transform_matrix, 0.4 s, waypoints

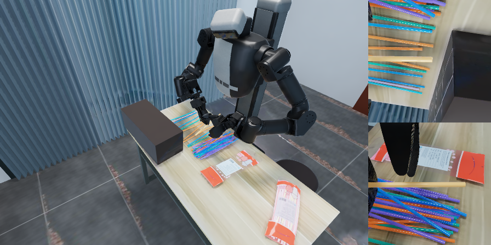R 226 42 160, -5 65 -76, 19 -74 -64, 6. L 267 62 157, 19 -72 -67, 17 -64 75, 92. Camera 892 769 997, -43 -63 -65, -83 56 0
right matrix: 0.980 0.194 -0.045 0.226 0.177 -0.743 0.646 0.042 0.092 -0.641 -0.762 0.160; gripper: 0.006
left matrix: 0.966 0.173 0.194 0.267 0.260 -0.644 -0.720 0.062 0.000 0.746 -0.667 0.157; gripper: 0.092

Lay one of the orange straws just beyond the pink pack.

right matrix: 0.978 0.204 -0.048 0.226 0.186 -0.739 0.647 0.045 0.096 -0.642 -0.761 0.162; gripper: 0.000
left matrix: 0.966 0.172 0.193 0.268 0.259 -0.644 -0.720 0.062 0.000 0.746 -0.666 0.157; gripper: 0.088
